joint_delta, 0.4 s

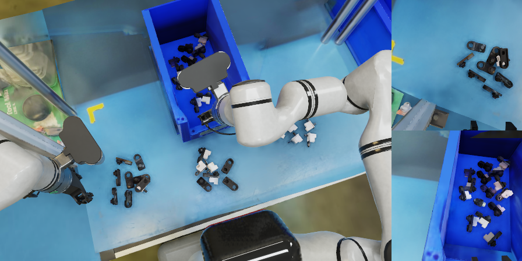R joints 80 86 -118 -99 -111 -104 252, 365 -64 168, 33 2 -94, 18 -98 4, 36. L joints -48 -52 114 102 85 97 -157, 289 277 149, 0 0 -100, -95 -32 0, 44. Camera 134 53 908, 26 -8 -96, -30 -95 0

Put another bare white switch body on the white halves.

R532483527489565458480501 L500500500500500500500501
